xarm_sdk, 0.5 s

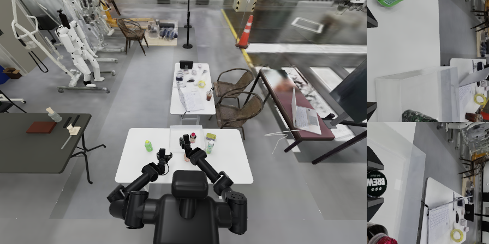R 630 31 138, 87 23 -43, 25 -97 0, 39. L 502 189 98, 86 -1 -50, -1 -100 -1, 95. Camera -85 22 1290, 62 1 -78, 3 -100 1
right.set_servo_cartesian([629.5, 31.0, 137.7, 179.8, -64.4, 14.9])
right.set_gripper_position(310)
left.set_servo_cartesian([501.6, 189.4, 98.2, -178.9, -59.7, -1.7])
left.set_gripper_position(758)

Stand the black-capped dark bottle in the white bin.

right.set_servo_cartesian([630.4, 32.1, 141.9, 180.1, -64.9, 14.6])
right.set_gripper_position(0)
left.set_servo_cartesian([502.6, 186.9, 100.2, -179.6, -60.0, -1.5])
left.set_gripper_position(756)
